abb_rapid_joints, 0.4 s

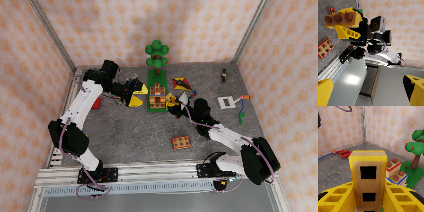R joints 28 67 29 31 -21 -3, 301 -75 212, 64 75 -14, 76 -65 -1, 31. L joints -15 96 97 -74 72 -18, 260 54 319, -21 -93 -30, -6 -29 95, 92. Camera -175 4 956, 52 -3 -85, -5 -100 0
T_ROB_R: MoveAbsJ [28.2,67.3,28.5,30.6,-20.7,-3.0], vmax, fine, tool0;
T_ROB_R: g_MoveTo 30.7;
T_ROB_L: MoveAbsJ [-15.2,95.6,96.5,-73.9,71.7,-18.1], vmax, fine, tool0;
T_ROB_L: g_MoveTo 91.9;

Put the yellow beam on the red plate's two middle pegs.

T_ROB_R: MoveAbsJ [33.1,67.9,27.1,48.0,-23.9,5.6], vmax, fine, tool0;
T_ROB_R: g_MoveTo 0.0;
T_ROB_L: MoveAbsJ [-16.0,97.6,96.9,-75.4,73.8,-18.0], vmax, fine, tool0;
T_ROB_L: g_MoveTo 92.5;
